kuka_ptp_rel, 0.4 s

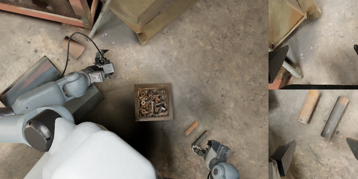R joints -44 18 -41 102 79 -28 6, 294 -280 112, 19 29 -94, 35 -91 -21, 81. L joints 106 -49 -33 -121 6 32 5, 348 332 223, 71 2 -70, -49 -70 -52, 101. Camera 130 13 1455, 14 11 -98, 63 -78 0

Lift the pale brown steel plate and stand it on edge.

R: PTP_REL {A1 -0.94, A2 -4.02, A3 -2.11, A4 -0.06, A5 -10.73, A6 7.51, A7 -13.11}
R: GRIP(97.1)
L: PTP_REL {A1 -2.82, A2 7.17, A3 0.50, A4 2.15, A5 4.07, A6 5.42, A7 6.41}
